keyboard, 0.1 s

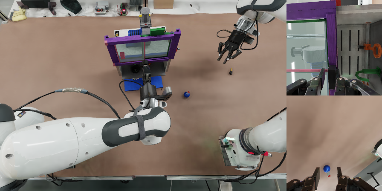R 480 778 518, -35 73 -59, 57 -33 -75, 34. L 3 600 377, -11 -6 99, -1 100 6, 21. Camera 935, -1 94 35, 100 1 0

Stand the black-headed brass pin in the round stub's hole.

R> d10 f6 i3 q3 x1 L> x1
